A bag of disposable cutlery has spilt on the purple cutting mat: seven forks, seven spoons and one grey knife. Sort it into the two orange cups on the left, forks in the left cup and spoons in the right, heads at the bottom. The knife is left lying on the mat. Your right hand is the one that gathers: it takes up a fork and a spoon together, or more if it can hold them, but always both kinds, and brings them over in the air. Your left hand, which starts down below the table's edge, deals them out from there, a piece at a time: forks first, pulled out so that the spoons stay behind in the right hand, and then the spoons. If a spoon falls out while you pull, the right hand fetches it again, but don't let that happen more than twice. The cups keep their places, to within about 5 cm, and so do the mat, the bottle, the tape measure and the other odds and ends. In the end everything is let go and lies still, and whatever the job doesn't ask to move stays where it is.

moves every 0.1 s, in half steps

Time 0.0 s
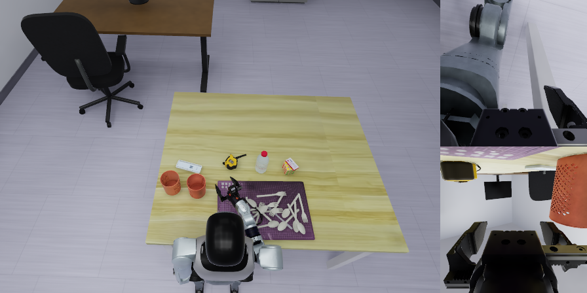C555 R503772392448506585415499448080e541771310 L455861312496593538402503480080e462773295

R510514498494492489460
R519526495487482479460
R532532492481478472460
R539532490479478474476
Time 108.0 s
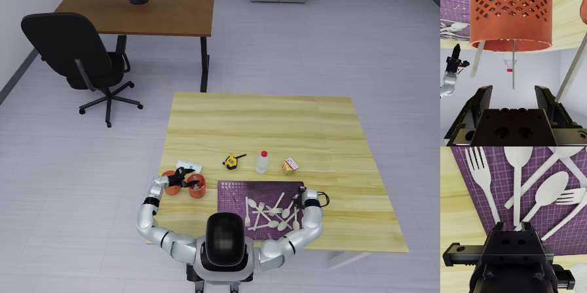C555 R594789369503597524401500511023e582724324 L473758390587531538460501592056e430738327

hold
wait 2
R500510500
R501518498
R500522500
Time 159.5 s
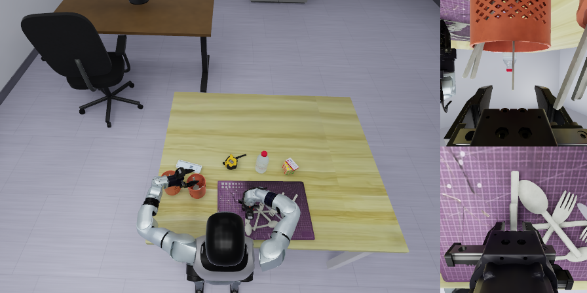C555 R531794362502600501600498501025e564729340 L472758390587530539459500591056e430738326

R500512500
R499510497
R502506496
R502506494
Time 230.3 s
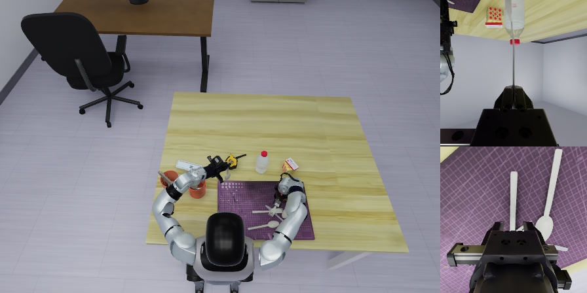C555 R570788372501600497585498447029e569723338 L511733392580530552446500584001e443733342

L495482502
L495494502
L495500502
L494500504
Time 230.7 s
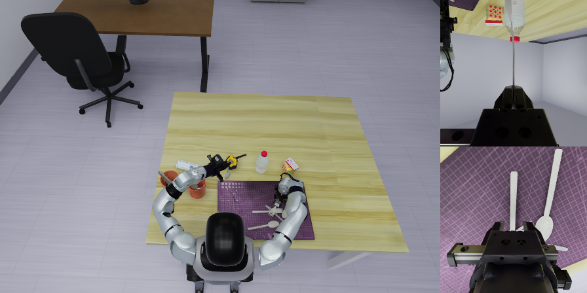C555 R570788372501600497585498447029e569723338 L510732392580531552445500584001e443732342

L495500502
hold
hold
hold
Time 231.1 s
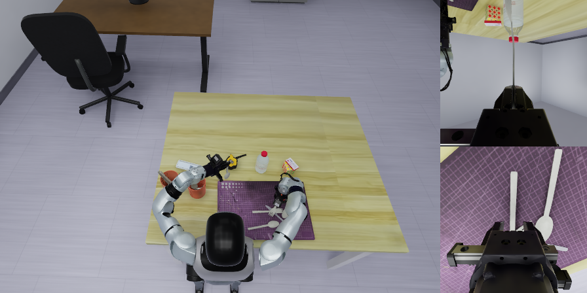C555 R570788372501600497585498447029e569723338 L510731393579531553445500583001e442732342

hold
L488498503499496497500e493500495
L454490506498488495500e477500484
L412480508496478494500e457498464
L381472499496470494500e442492447
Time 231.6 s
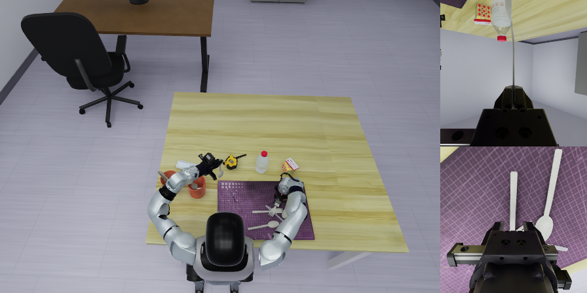C555 R570788372501600497585498447029e569723338 L499730394574530560436503577001e437731338

L368464487498466495500e437486434
L377460472501468498500e442480427
L398460463501474503500e454474430
L427468462502482505500e468476443
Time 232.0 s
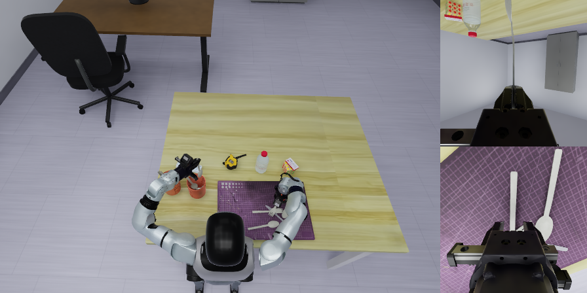C555 R570788372501600497585498447029e569723338 L476723391559531574422502562001e428727326

L458480471500490504500e482484462
L483492484e493494482
L495500496
L496506500
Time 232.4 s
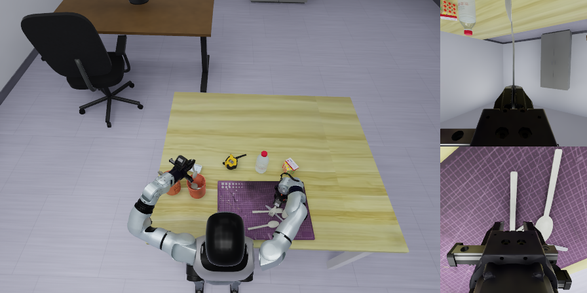C555 R570788372501600497585498447029e569723338 L473720388557530576420500560001e426725322

L497508501
L497508501
L497508501
L497506501
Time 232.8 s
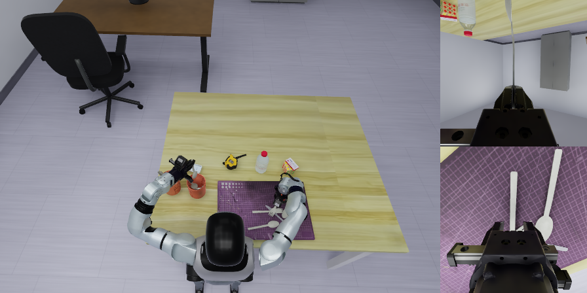C555 R570788372501600497585498447029e569723338 L472721388557531576420500560001e426725322

hold
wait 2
L498510506e498506499
L493530517499496497500e499516497
L489558530499492497500e500530496
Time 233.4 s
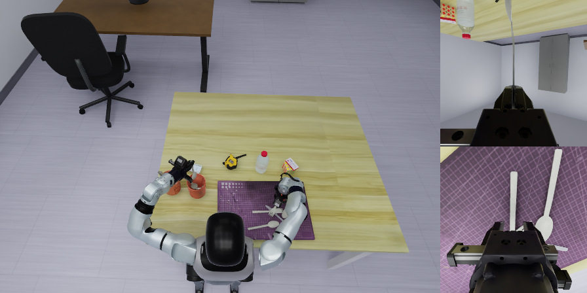C555 R570788372501600497585498447029e569723338 L471725389556532577419502558001e425727321

L489584537501492498500e499542493
L493600532504496500500e501550487
L496608520507500503500e500554480
L503604503509504504500e502554475
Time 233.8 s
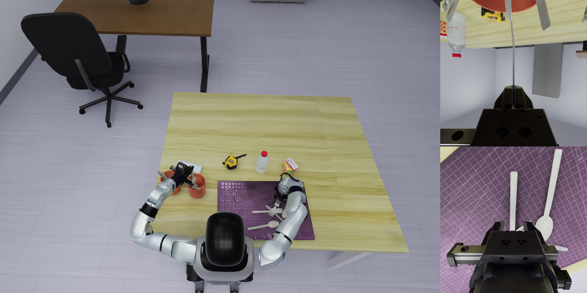C555 R570788372501600497585498447029e569723338 L469746394553534578417505555001e425736318

L511592489511508505500e503548473
L517570481509510504500e502538475
L516538483510510502500e503522484
L513512490508506501500e501510492
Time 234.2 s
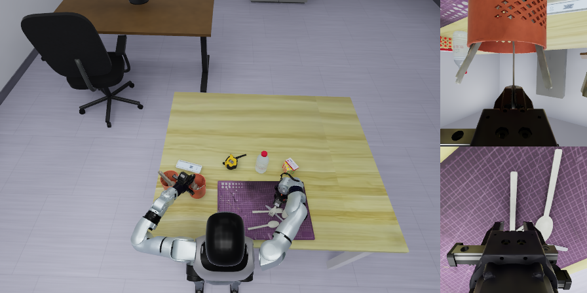C555 R570788372501600497585498447029e569723338 L470758391555532577418502558001e426742314

L508498497506504501500
L507496499
L507496499
L505496498
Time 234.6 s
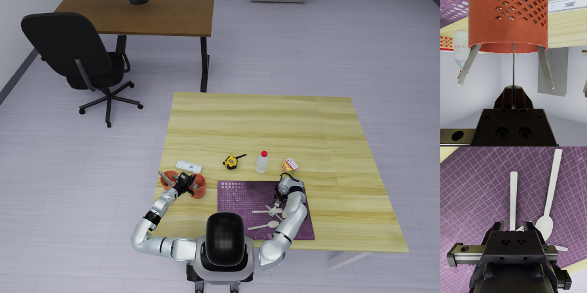C555 R570788372501600497585498447029e569723338 L470758391556531577419501558001e426743314

L505498498
L504498500
hold
hold
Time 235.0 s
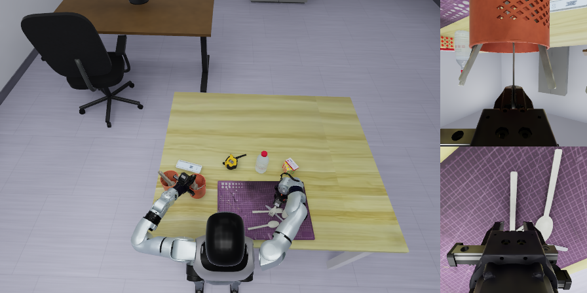C555 R570788372501600497585498447029e569723338 L471758391556531577419500559001e426743314

hold
R500510500
R500520500
R502524501
R498520504
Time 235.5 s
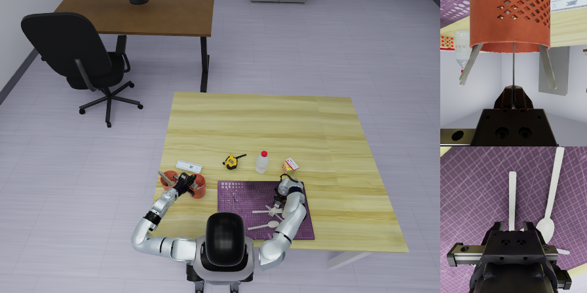C555 R570791372501600497585498447029e568725338 L471758391556531577419500559001e426743314

R499518502
R497516501
R497516501
R497516501
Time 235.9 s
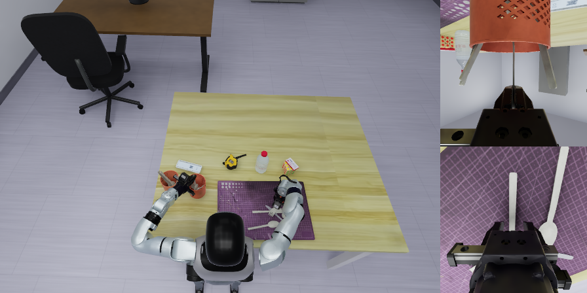C555 R570794373501600498585498447029e567727338 L471758391556531577419500559001e426743314

R500510500
R500506500
hold
hold
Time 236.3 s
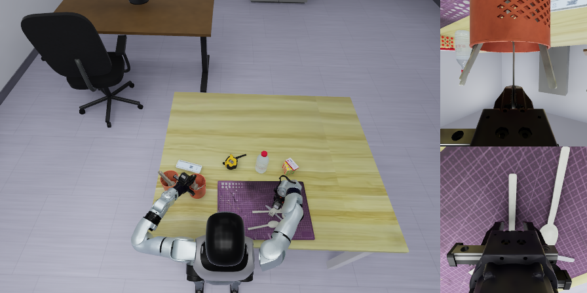C555 R570795373501600498585498447029e567728339 L471758391556531577419500559001e426743314

hold
R496502498
hold
hold
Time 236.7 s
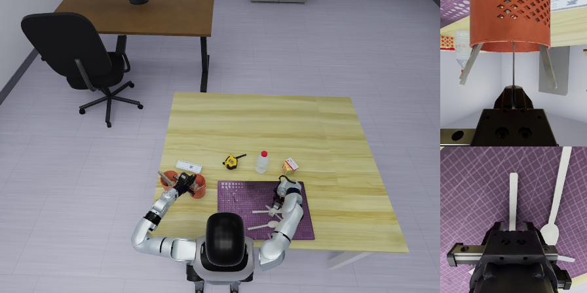C555 R570795373501600498585498447029e567728339 L471758391556531577419500559002e426743314

hold
R500500500500500500471 L500500500500500500540
R500500500500500500471 L500500500500500500540
R500500500500500500484 L500500500500500500540
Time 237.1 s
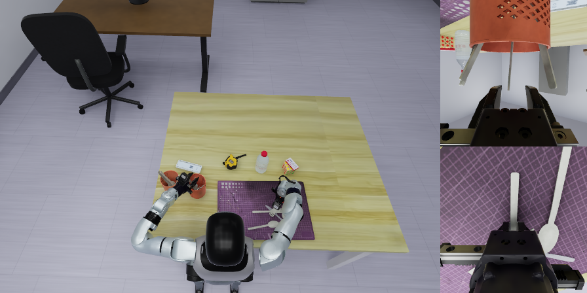C555 R570795372501600497585498447008e567728339 L471758391556531577419500559038e426743314

R499500502500500500492 L500500500500500500525
R500500500500500500492 L500500500500500500512
R502498501500502500492
hold
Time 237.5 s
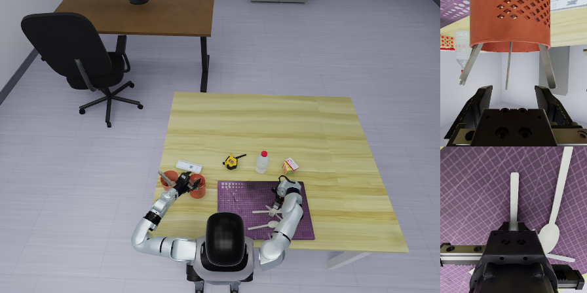C555 R570795373501600497585498448008e567728339 L471758391556531577419500559056e426743314

hold
hold
hold
hold
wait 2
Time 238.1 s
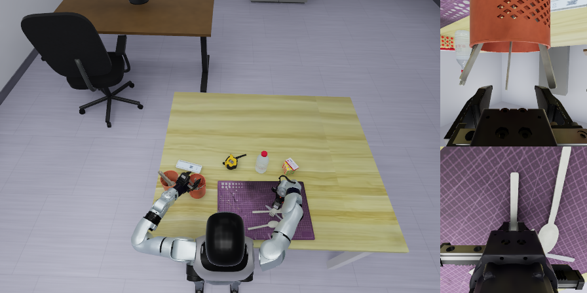C555 R570795373501600497585498447008e567728339 L471758391556531577419500559056e426743314

R500488500
R500474500
R467476501
R432484501502502501492
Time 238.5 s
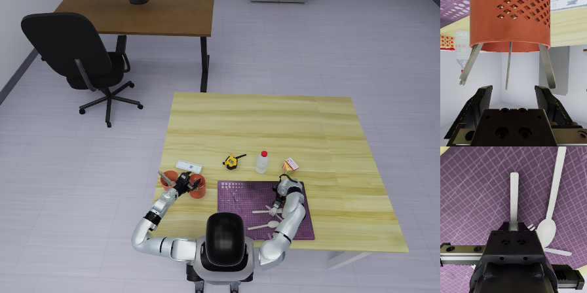C555 R568791372501600497585498447008e568725338 L471758391556531577419500559056e426743314

R411494499
R438498497
R438500497502504501492
R426498501502504501492
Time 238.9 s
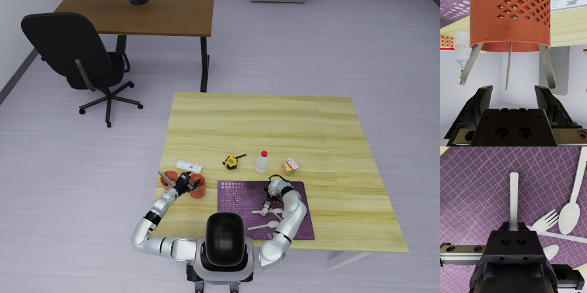C555 R558791372502600498583497444008e567720338 L471758391556531577419500559056e426743314

R408496502502504501492
R412498502504504502492
R423498502
R436498503504504502492
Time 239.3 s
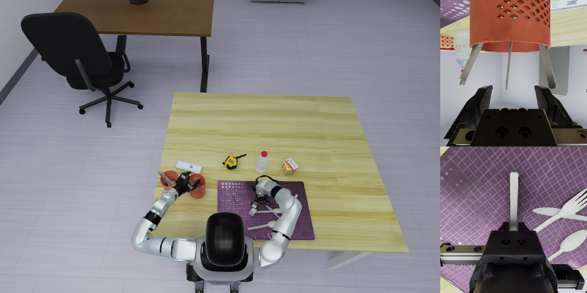C555 R545792372502600499581497442008e563719341 L471758391556531577419500559056e426743314

R445498502
R454496502
R460496502
R470494505
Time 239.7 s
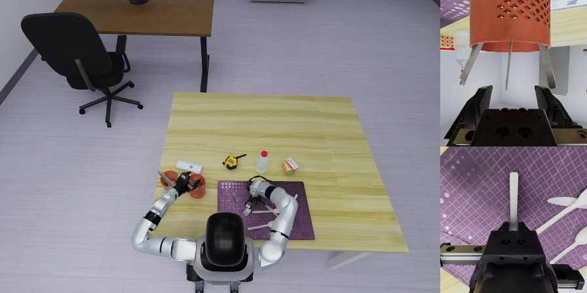C555 R539792372503600499580497440008e560720342 L471758391556531577419500559056e426743314

R479500504
R485504504
R487510505
R488514503
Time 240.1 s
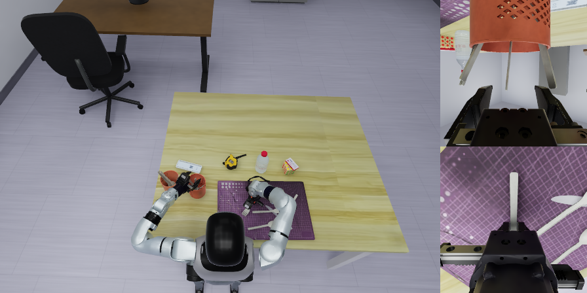C555 R538794372502600499580497440008e559720343 L471758391556531577419500559056e426743314

R490514504
R490508502
R492502503
R492500503
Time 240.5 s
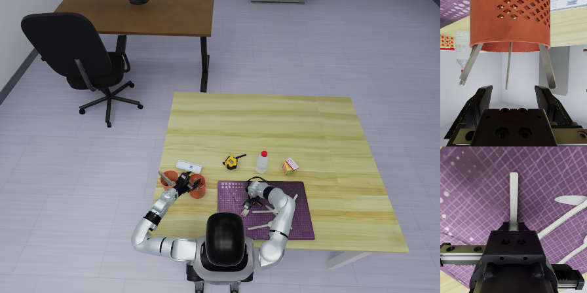C555 R538795372502600499580498440008e558722343 L471758391556531577419500559056e426743314

R493500501
R493500501
R493500501
R493500501
R494500499
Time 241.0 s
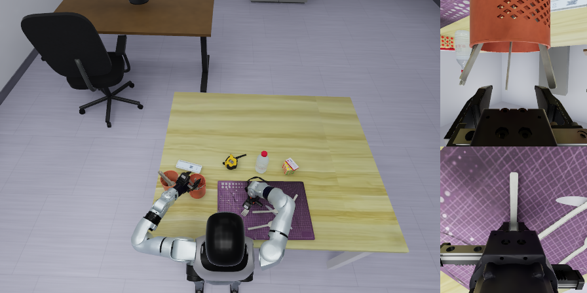C555 R537795372502600499580498441008e558722343 L471758391556531577419500559056e426743314

R496500500
R496498500
hold
hold
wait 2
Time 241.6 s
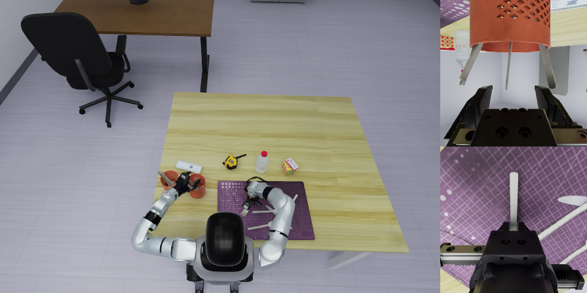C555 R537795372501600500581499441008e558722343 L471758391556531577419500559056e426743314

R500500500500502500516
R500500500500502500516
R500500500500500500512
hold
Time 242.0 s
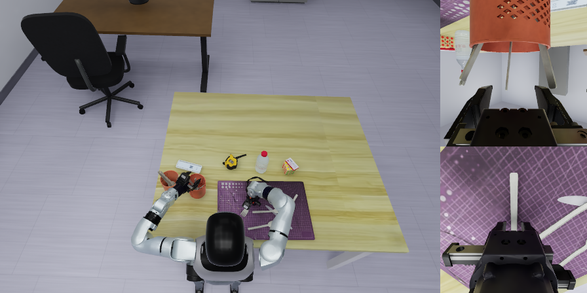C555 R537795372502600500581499441022e558721343 L471758391556531577419500559056e426743314

hold
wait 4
R500478500
R500454500
R499462497
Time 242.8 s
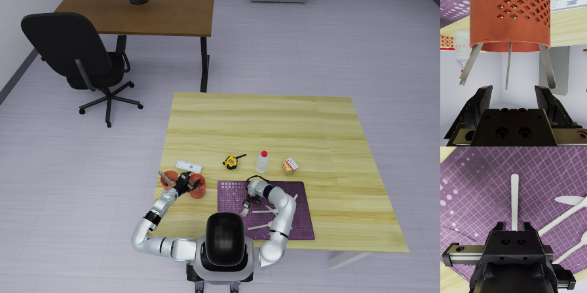C555 R537791373502600501581499441022e558719343 L471758391556531577419500559056e426743314

R497482497
R499496497
hold
hold
R521498522510500502507
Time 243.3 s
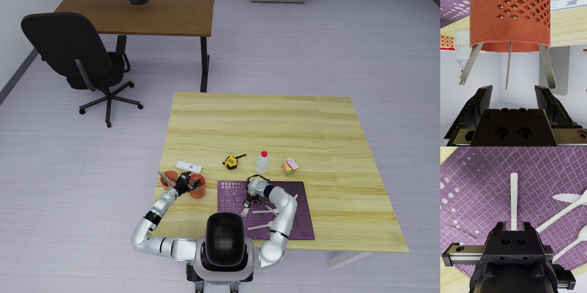C555 R537790372502600500581499441023e559718342 L471758391556531577419500559056e426743314

R541498546518498503507
R549500553523496503500
R564502545520496498500
R573502538519496497500
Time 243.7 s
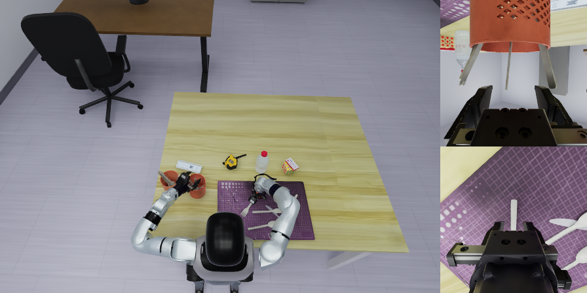C555 R545789381499599512581508442028e562719341 L471758391556531577419500559056e426743314

R573502533515496496500
R577502524512496492500
R584502516510498491500
R583504509508500491500
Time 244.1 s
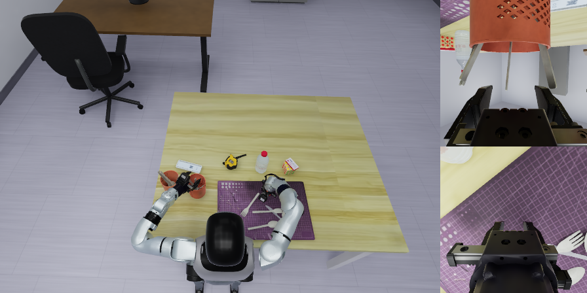C555 R557789385501598520583511445028e565720339 L471758391556531577419500559056e426743314

R584504501505500489500
R587504494503500488500
R585504490503500488500
R585506484498502488500
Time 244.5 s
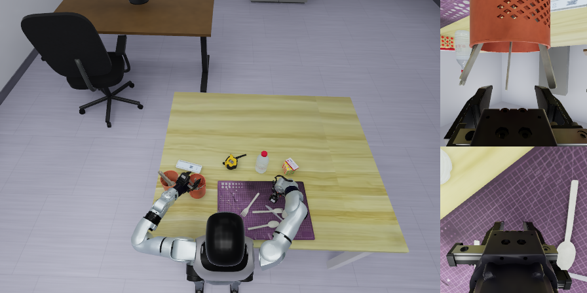C555 R570789384505597523583508445028e569721338 L471758391556531577419500559056e426743314

R584506477497504488500
R580504475497504488500
R556502480498502490500
R547504481497502492500
